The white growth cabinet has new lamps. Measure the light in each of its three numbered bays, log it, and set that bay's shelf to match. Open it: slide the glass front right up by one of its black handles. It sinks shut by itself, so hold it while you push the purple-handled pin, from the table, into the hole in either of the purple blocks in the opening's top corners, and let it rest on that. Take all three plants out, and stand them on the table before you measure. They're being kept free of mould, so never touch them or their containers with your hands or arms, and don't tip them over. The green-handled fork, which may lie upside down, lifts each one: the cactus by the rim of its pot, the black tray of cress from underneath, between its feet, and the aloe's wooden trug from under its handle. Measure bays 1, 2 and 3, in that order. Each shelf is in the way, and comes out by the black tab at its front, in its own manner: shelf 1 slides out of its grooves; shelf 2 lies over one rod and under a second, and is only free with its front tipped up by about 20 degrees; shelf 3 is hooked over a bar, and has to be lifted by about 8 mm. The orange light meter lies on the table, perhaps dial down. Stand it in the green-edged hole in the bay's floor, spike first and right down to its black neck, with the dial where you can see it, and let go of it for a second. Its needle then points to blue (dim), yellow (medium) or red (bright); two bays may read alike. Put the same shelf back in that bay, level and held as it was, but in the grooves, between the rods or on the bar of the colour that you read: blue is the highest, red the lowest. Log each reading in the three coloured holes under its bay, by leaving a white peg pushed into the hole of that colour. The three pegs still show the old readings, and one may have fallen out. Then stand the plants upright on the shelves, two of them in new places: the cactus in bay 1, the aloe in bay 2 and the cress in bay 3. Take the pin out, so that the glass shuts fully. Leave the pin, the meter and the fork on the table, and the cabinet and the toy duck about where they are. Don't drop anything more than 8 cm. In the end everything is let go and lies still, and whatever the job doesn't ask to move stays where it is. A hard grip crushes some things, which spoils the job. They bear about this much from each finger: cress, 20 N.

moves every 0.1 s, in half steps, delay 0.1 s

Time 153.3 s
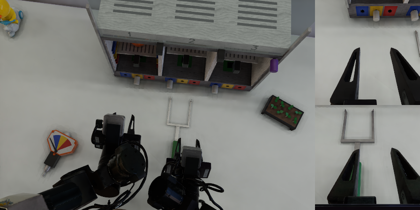C575 R519701279509545589599501489042 L479689294509550586599501489041

R463512479
R487506494
R496502499
hold
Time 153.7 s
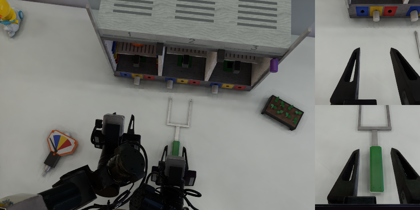C575 R512703275510545589599500489042 L479689294509550586599500489041

hold
R507522507498502498500
R518542515497504496500
R515546520
R509538517500500500500
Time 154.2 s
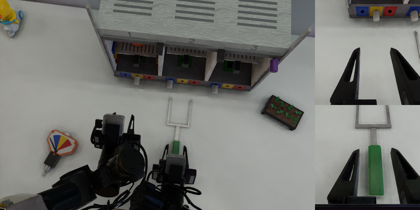C575 R513707277511545589599499488042 L479689294509550586599500489041

R501518510500500502460
R505508503498500500460
R502502502500500500473
R500502502500500500484
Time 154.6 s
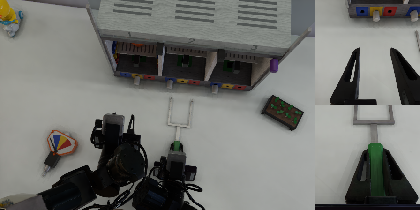C575 R514710278511545589599500488018 L479689294509550586599500489041

R502502500500500500484
R502502500500500500484
R500500500
R498500498
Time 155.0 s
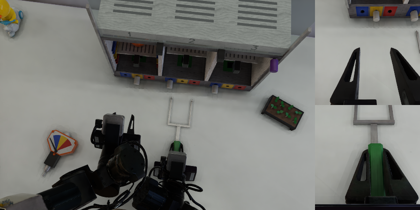C575 R514710279511545589599500488018 L479689294509550586599500489041

R498478500
R498458502501500504490
R521446495503506504490
R545442487504512501490
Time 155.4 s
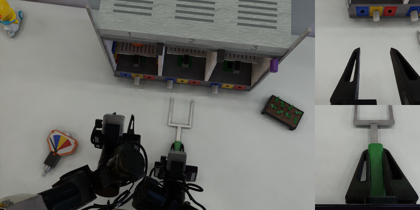C575 R515707278512546588599499488018 L479689294509550586599500489041

R583468472502520500490
R610490462500526500490
R629504455499528496490
R631502455500530498490
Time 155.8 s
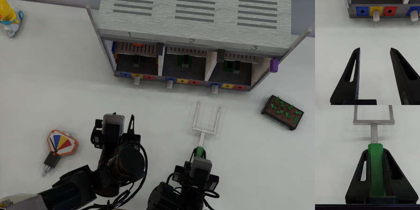C575 R531703273524545586596500473018 L479689294509550586599500489041

R631502455500530498490
R629502455501530496490
R608510464502526498490
R585518475500520498490
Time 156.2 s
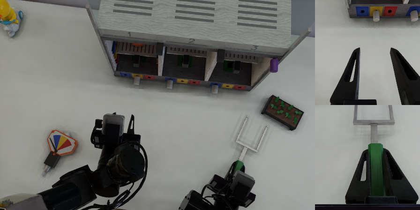C575 R556705264542545579588500453018 L479689294509550586599500489041

R546524493500510500490
R513528506
R499520506
R500508502
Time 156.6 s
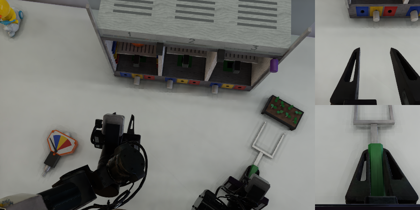C575 R564709262547545576585499447018 L479689294509550586599500489041

hold
hold
hold
R507498509
R517496518
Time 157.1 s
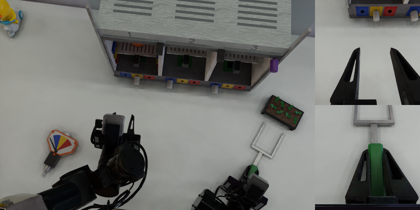C575 R565710263547545576585498448018 L479689294509550586599500489041

R527496530
R532498540503504504490
R535500545503506504490
R536502549
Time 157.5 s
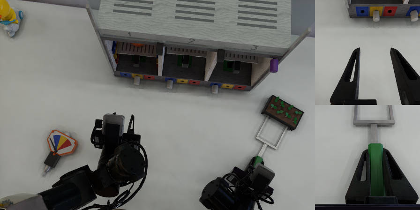C575 R569710269547545576585498448018 L479689294509550586599500489041

R534502550
R531502548
R521500535500500502490
R512498525
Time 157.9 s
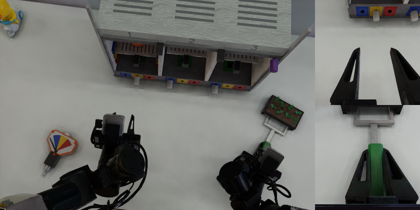C575 R575710279547545576585499447018 L479689294509550586599500489041

R502484514504500501490
R497472508
R497472505
R498474500
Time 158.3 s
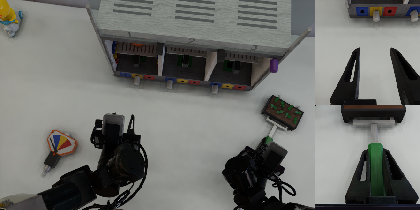C575 R576707281547545576585500448018 L479689294509550586599500489041

R500486500
R498492502
R498496502
R498494502
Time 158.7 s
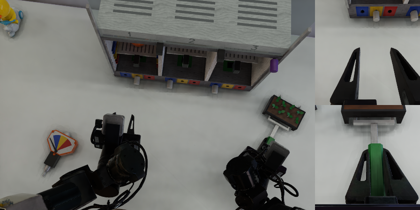C575 R576706281547545576585499448018 L479689294509550586599500489041

R498494502
R498496502
R498496502
hold
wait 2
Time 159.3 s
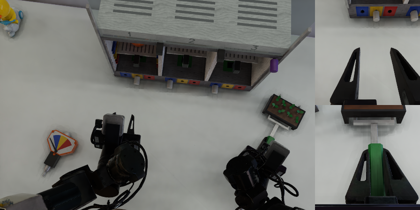C575 R576705281547545576585500448018 L479689294509550586599500489041

hold
R498488500
R498478502
R494462501502498502490
R490456499
